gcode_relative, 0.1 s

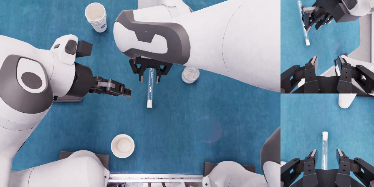R 324 45 100, -48 0 -88, -3 100 1, 40. L 240 123 251, -1 -69 -72, -12 -71 69, 43. Camera 122 57 850, 19 2 -98, 7 -100 0

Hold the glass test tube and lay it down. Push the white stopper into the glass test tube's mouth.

T1 G91 G1 X-0.6 Y0.3 Z-0.1 A0.0 B0.0 C0.0 S40.3
T2 G91 G1 X0.0 Y0.0 Z0.0 A0.0 B0.0 C0.0 S42.6
